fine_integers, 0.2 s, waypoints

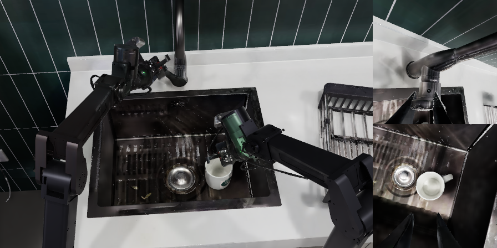R 354 -128 36, 47 13 -88, 27 -96 0, 30. L 588 46 125, 68 -53 -51, -6 -73 68, 23. Camera -219 34 981, 58 -4 -81, -7 -100 0
35429,-12809,3625,-29495,-4021,-7608,2998,58832,4622,12503,22373,2812,9056,2273

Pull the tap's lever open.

35409,-12849,3554,-29506,-3975,-7544,2992,58658,4421,12485,22337,2749,9046,0
